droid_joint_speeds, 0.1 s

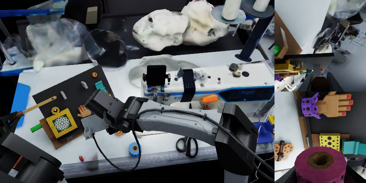R joints 58 107 86 -34 21 -61, 304 162 142, 58 25 -77, 72 29 63, 48. L joints 62 106 83 -59 63 -38, 307 458 182, 81 -37 -46, 56 27 78, 17. Camera -95 109 820, 58 -7 -81, -13 -99 0

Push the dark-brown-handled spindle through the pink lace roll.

[0.06, 0.16, 0.18, 0.48, 0.19, -0.25, 0.66, -0.03, -0.03, -0.06, 0.07, -0.01, -0.05, 0.99]
